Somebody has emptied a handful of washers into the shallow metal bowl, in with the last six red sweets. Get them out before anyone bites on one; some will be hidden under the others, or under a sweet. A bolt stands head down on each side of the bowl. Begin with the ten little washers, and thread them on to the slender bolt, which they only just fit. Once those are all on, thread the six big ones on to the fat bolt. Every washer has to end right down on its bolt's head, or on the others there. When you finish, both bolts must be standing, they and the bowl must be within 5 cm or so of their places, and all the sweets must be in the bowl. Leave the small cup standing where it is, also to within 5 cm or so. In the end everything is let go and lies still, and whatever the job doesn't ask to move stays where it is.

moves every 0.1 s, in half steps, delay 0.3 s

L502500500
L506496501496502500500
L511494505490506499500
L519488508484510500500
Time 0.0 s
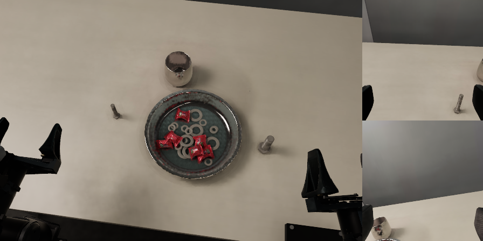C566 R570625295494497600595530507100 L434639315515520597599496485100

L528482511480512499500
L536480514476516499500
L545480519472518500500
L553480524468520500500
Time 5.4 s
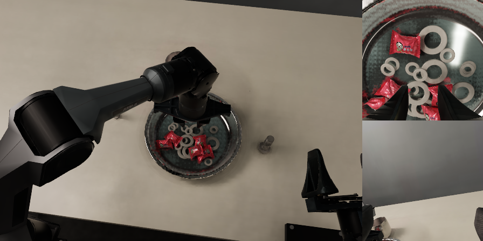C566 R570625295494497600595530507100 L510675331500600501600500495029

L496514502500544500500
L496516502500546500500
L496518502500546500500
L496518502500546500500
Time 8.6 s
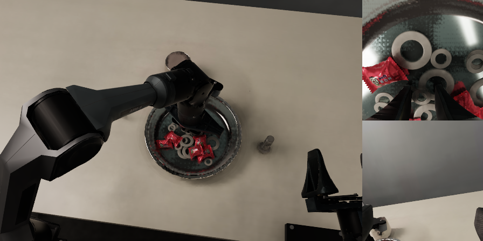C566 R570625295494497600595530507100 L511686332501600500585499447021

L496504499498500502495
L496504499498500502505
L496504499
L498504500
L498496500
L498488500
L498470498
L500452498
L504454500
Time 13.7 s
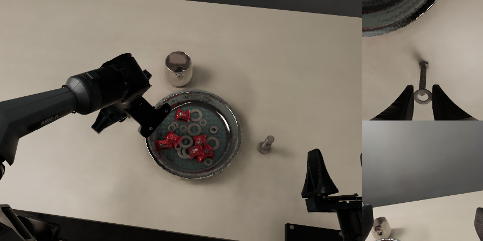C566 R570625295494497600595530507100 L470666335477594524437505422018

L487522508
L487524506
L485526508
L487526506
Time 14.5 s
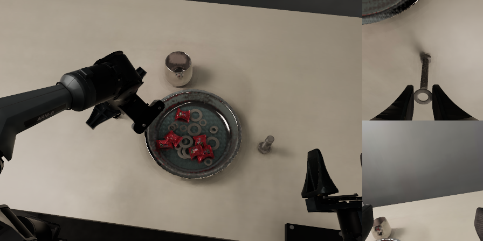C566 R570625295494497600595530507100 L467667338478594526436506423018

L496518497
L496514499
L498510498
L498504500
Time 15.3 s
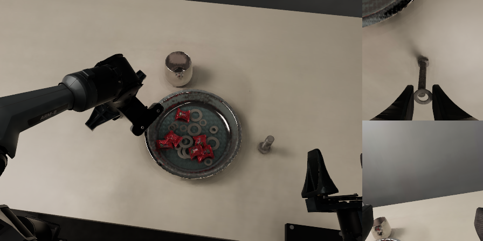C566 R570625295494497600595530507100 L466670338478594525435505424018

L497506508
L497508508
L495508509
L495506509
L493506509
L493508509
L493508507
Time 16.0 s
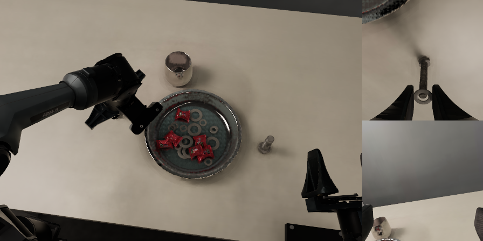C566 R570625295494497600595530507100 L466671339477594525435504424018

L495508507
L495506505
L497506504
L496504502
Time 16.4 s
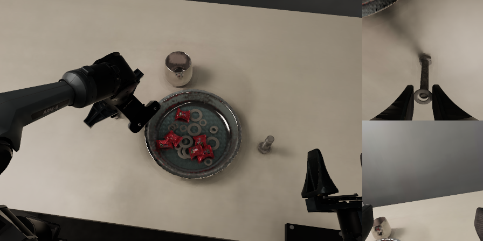C566 R570625295494497600595530507100 L465672341478594525435504424018

hold
L500502500
L502504498
L502508498
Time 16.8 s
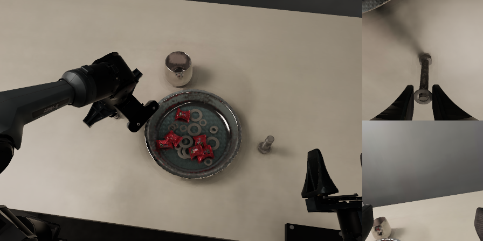C566 R570625295494497600595530507100 L464673341478594525435504424018

L502510498
L502508498
L502504500
hold
hold
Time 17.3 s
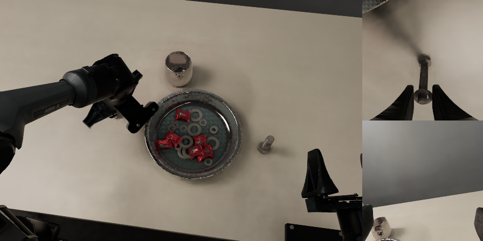C566 R570625295494497600595530507100 L464674341477594525434504425018

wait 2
L504510500
L504518498
L504530498
L502534498
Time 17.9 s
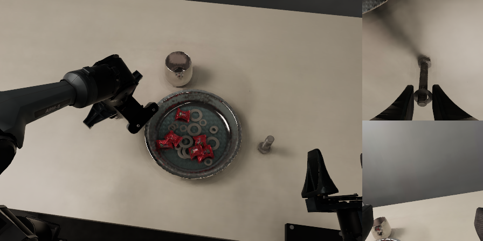C566 R570625295494497600595530507100 L464675341477594525435504424018

L502534498
L504532500
L504520500500500500514
L504510500500500500509
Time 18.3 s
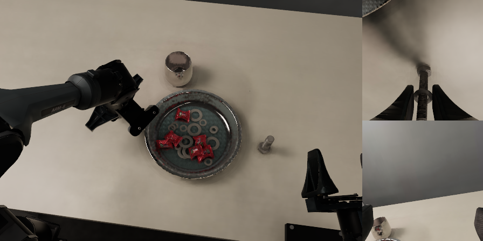C566 R570625295494497600595530507100 L464679341477594525435504424018

L502502498
hold
hold
hold
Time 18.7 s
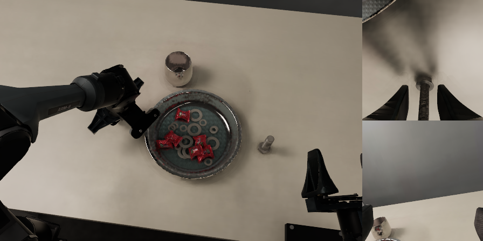C566 R570625295494497600595530507100 L464683341477594525436504424028

hold
L507476493
L515452488
L528434480500496498500
L541424477501490496500
L540444479501476490500
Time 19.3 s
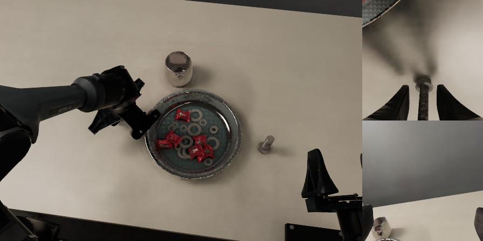C566 R570625295494497600595530507100 L464682341477594525435504424027

L534466484502464484500
L529484488501454480500
L531490492503452479500
L531492492501452480500
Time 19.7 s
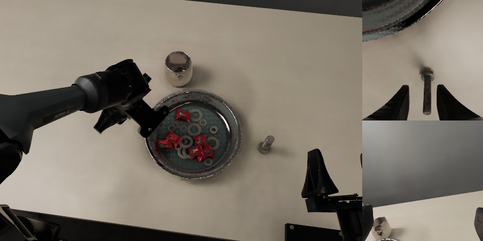C566 R570625295494497600595530507100 L470674338477594524439506421027

L531496492500452482500
L531500492498450482500
L531500492498450482500
L531500492498450482500
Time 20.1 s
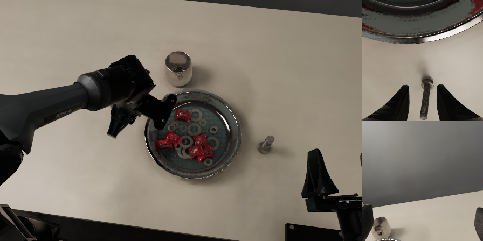C566 R570625295494497600595530507100 L474672337481596522462513409027

L531500492498450484500
L531500492498450484500
L531500492498450484500
L533500492498450484500
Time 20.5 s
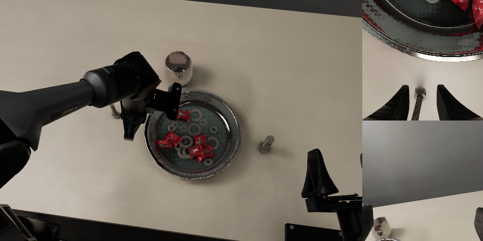C566 R570625295494497600595530507100 L478673336484597517488515402027

L533500492496450484500
L533500492496450484500
L533500494494450485500
L533500494494450487500
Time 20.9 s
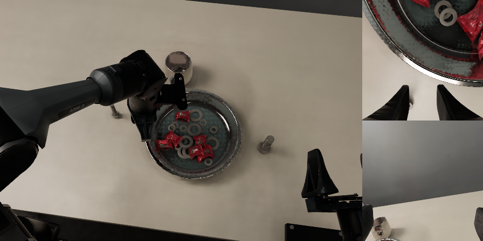C566 R570625295494497600595530507100 L483674336487598514515516402027

L533498492494450487500
L533498492494450487500
L533498492494448487500
L533498494493448489500
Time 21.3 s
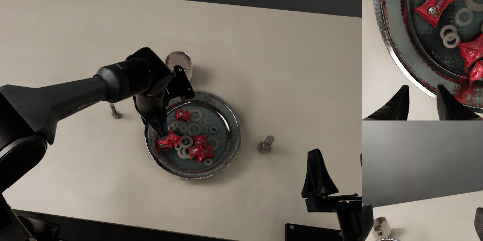C566 R570625295494497600595530507100 L487674335491599510541513410027

L533498492493450489500
L523498493495466491500
L521498493495468493500
L524498495495470493500
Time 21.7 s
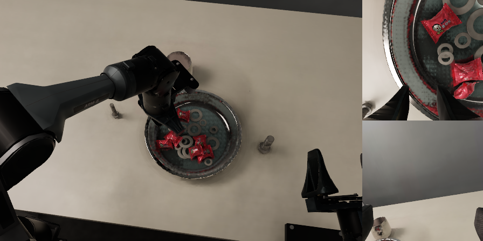C566 R570625295494497600595530507100 L491675334494600506565508424027

L524496497495468493500
L526496495493468493500
L526496495493466493500
L526496495493466493500
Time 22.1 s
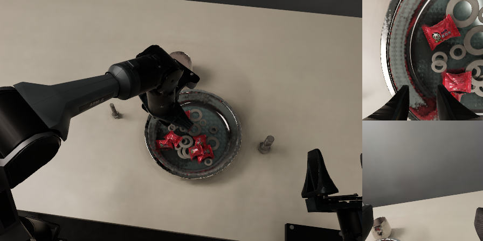C566 R570625295494497600595530507100 L494675334496600503577505437027

L520496496495476495500
L512496497497488494500
L508494497498496496500
L508494497
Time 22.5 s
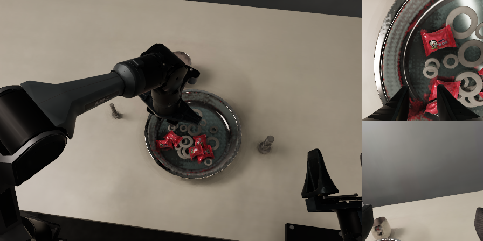C566 R570625295494497600595530507100 L497676333498600501587502451027

L506494497
L506494499
L506494499
L504496500
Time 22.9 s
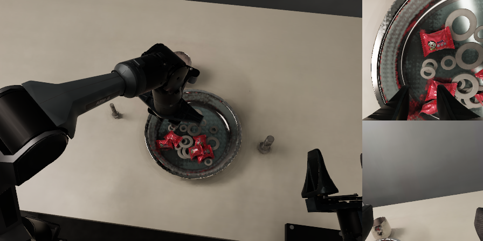C566 R570625295494497600595530507100 L497676333499600500589501454027

hold
hold
hold
L502500502500514500500
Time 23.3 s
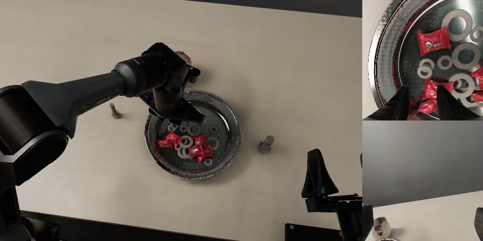C566 R570625295494497600595530507100 L498675333500600500589500454027

L506502501500528500500
L510506501500540500500
L510508501500544502500
L512510499500546502500
L512508497500548502500
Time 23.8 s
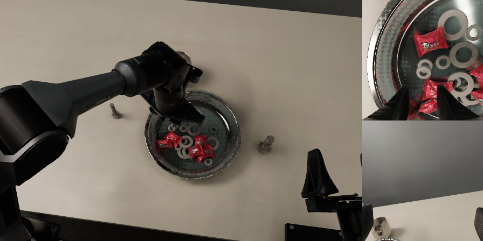C566 R570625295494497600595530507100 L499675333500600500585500447027

L512508497500548500500
L512508499500548500500
L512510499502546500500
L514510498502546502500
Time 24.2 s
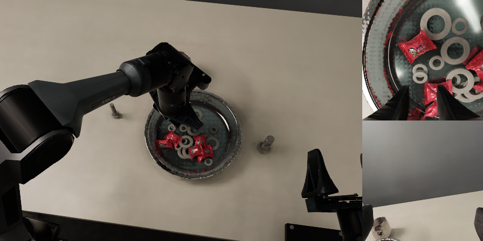C566 R570625295494497600595530507100 L501676333500600499567500426027

L514510498502546502500
L514508500500548502500
L512508502502548500500
L510508503502548500500
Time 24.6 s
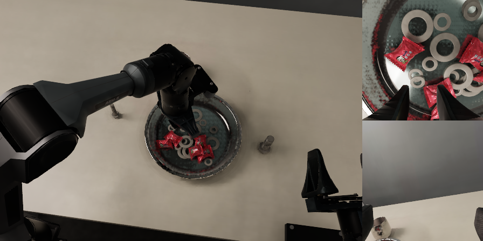C566 R570625295494497600595530507100 L502677333500600499550499413027

L510510499500546500500
L512510499500546502500
L514512498500542500500
L512514499500538500500
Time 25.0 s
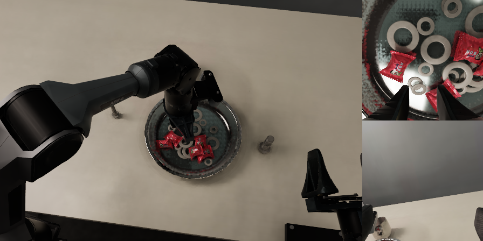C566 R570625295494497600595530507100 L504678333500600499526500403027

L508518499500524500500
L508520499500514500500
L506518499
L506518499
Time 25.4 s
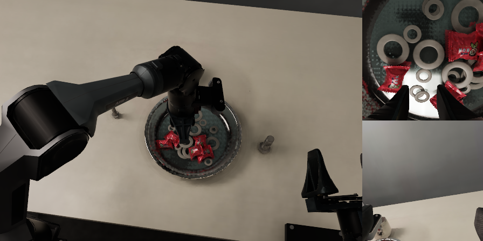C566 R570625295494497600595530507100 L506680333499600499504499400027

L506520501
L504518500
L502522498
L501524496
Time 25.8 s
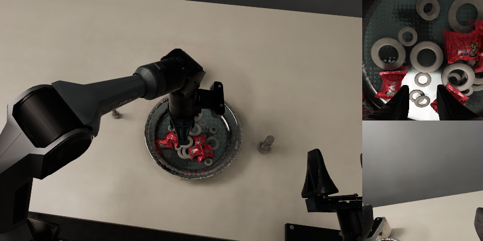C566 R570625295494497600595530507100 L506682333499600499500499400027

L501524496
L501522496
L500520496
L500520496
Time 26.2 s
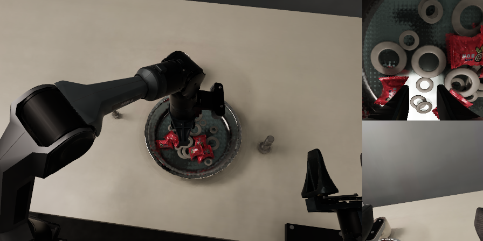C566 R570625295494497600595530507100 L506684333499600499500499400027

L500520496
L500518496
L500514496
L500512496
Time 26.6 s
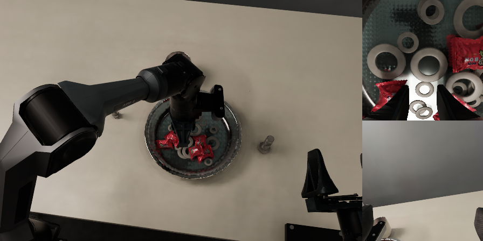C566 R570625295494497600595530507100 L506686333499600499500499400027

L500510496
L500510496
L500508498
L500508498
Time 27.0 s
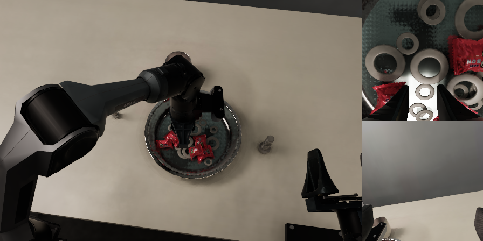C566 R570625295494497600595530507100 L506687333499600499500499400027

L500508496
L500506498
L500506498
L500506498
L500506498
L500506496
L500506498
L500506498
L500506496
L500506498
L500506498500500500494
L500508498500500500494
L498508496
L497506494
L497506494
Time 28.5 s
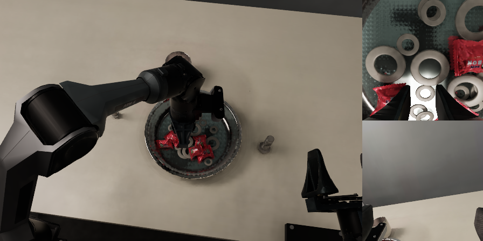C566 R570625295494497600595530507100 L507687333500600500500500400023

L497508494
L497508494498500502491
L497506494498500502491
L496506497498500502494
L496508497498500502495
L496506497498500502495
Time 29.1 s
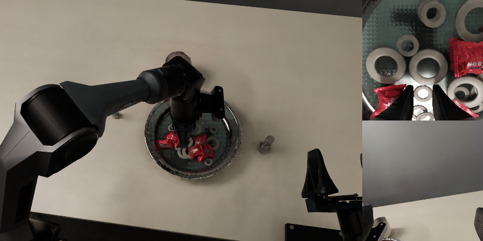C566 R570625295494497600595530507100 L507687333500600500500500400018

L496506497498500502505
L496506497
L496500497
L496492497
L496472497
L496454497
L498456496
L502458502
L507464507505498495500
L507468509505498495500
L507470509505500495500
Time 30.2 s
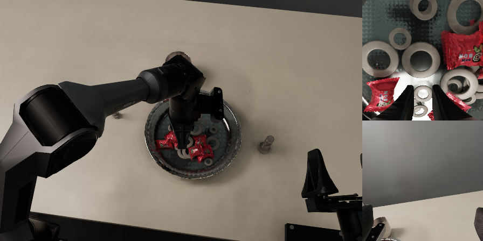C566 R570625295494497600595530507100 L505685331498600497500497400018

L507472509
L505476509
L503484508
L500492504
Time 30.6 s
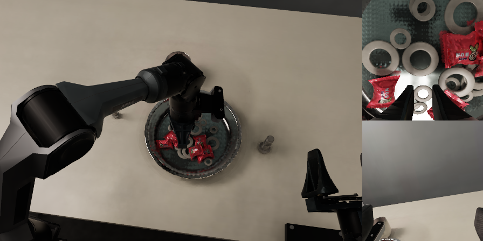C566 R570625295494497600595530507100 L506684332499600498499498400018

hold
hold
hold
L492472503503512506500
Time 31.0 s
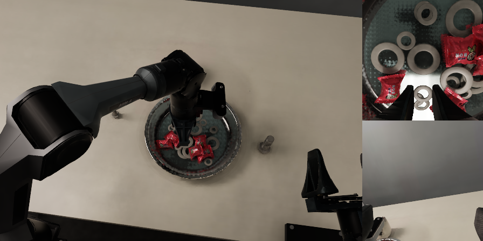C566 R570625295494497600595530507100 L507681332500600499499499400018

L486442502505524509500
L462434505507536511500
L442442505508542513500
L424466507508544515500
L408484508504542518500
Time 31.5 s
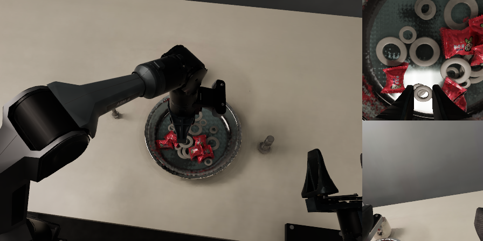C566 R570625295494497600595530507100 L505676333497600501494501400018

L430498507502528514500
L431498509502528514500
L427496511504532514500
L442498507503526512500
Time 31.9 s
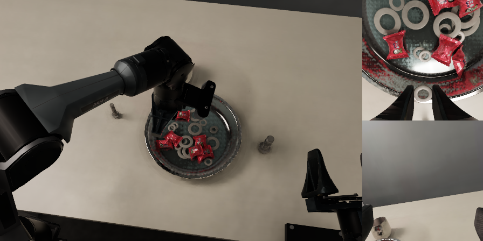C566 R570625295494497600595530507100 L495669334492599507471504404018

L437498512503530512500
L433496512503530512500
L443498509501526510500
L445498509501524510500
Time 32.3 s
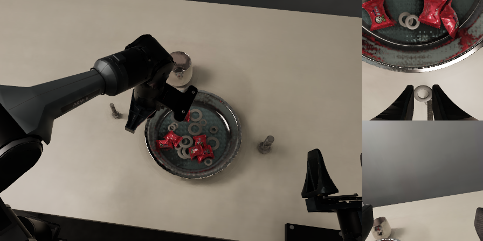C566 R570625295494497600595530507100 L484667335486598510456502410018

L451500508501524510500
L451500508501524510500
L457502507501520510500
L467510510501514506500
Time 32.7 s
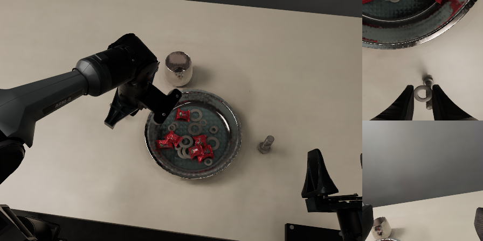C566 R570625295494497600595530507100 L476665336482598512445501416018

L475516509498508502500
L481520510
L487518508
L489518507
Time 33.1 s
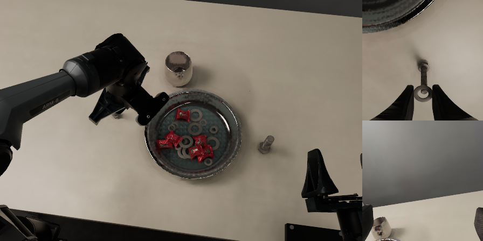C566 R570625295494497600595530507100 L470665337480597515438499421018

L489522505
L487524506
L487524506
L490522503
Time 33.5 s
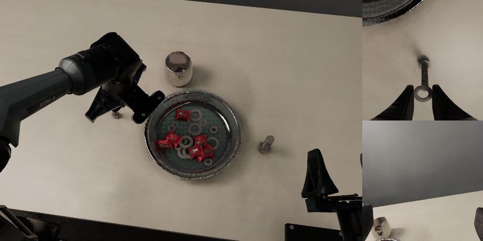C566 R570625295494497600595530507100 L468666339481597515438500422018

L492520501
L494518499
L494518499
L494518499
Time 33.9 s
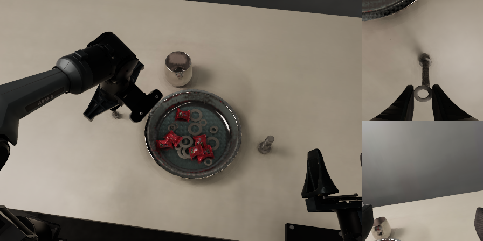C566 R570625295494497600595530507100 L467666340481597516438501422018

L494518499
L496516499
L498510498
L500504500
hold
